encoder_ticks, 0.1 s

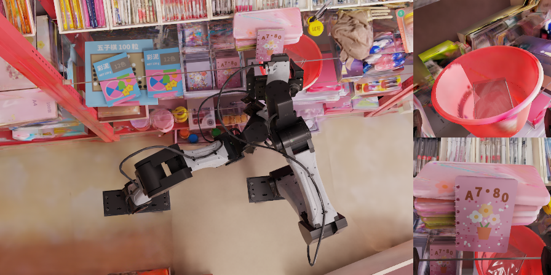R joints 16 55 69 -43 16 5, 298 -192 342, 89 -4 -45, -1 -100 6, 98. L joints -71 107 57 37 -35 7, 262 -216 170, 81 -55 -19, -58 -77 -24, 98. Camera -99 16 1636, 17 -2 -99, -9 -100 0
2229,2670,2838,1563,2235,2106,98,1245,3270,2702,2465,1646,2123,98

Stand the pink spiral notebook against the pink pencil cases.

2232,2659,2859,1573,2259,2125,98,1242,3256,2692,2472,1638,2114,98
